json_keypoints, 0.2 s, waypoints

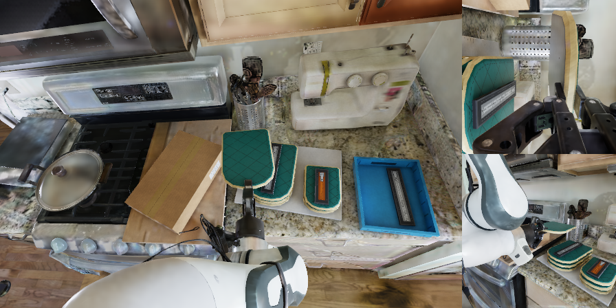R 447 -135 195, 99 7 -13, 13 -3 99, 15. Camera 142 -205 847, 53 16 -83, 7 -99 -15
{"arm": {"points": [328.0, -142.9, 210.1, 444.5, -134.4, 177.6, 449.0, -135.4, 212.2]}}

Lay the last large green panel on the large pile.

{"arm": {"points": [345.1, -160.0, 181.9, 460.8, -174.3, 152.1, 464.1, -174.9, 171.8]}}
